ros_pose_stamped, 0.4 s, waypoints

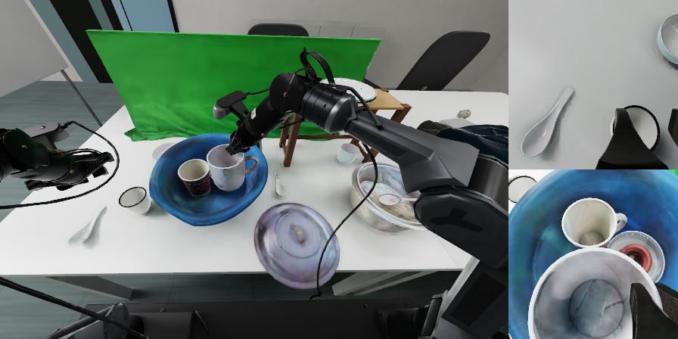R 365 85 228, 27 53 -80, 86 -52 -5, 10. L 298 436 193, 54 26 -80, 53 -84 9, 38. Camera 6 43 527, 68 -3 -73, -1 -100 3
right_pose: {position: {x: 0.3651, y: 0.0853, z: 0.2284}, orientation: {x: -0.831, y: -0.460, z: -0.260, w: 0.176}}
right_gripper: {position: 0.0105}
left_pose: {position: {x: 0.2979, y: 0.4361, z: 0.1931}, orientation: {x: -0.907, y: -0.279, z: -0.313, w: 0.046}}
left_gripper: {position: 0.0385}

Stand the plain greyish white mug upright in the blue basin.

right_pose: {position: {x: 0.3523, y: 0.1238, z: 0.1964}, orientation: {x: -0.800, y: -0.496, z: -0.273, w: 0.199}}
right_gripper: {position: 0.0000}
left_pose: {position: {x: 0.2924, y: 0.4348, z: 0.1302}, orientation: {x: -0.939, y: -0.271, z: -0.210, w: 0.017}}
left_gripper: {position: 0.0375}
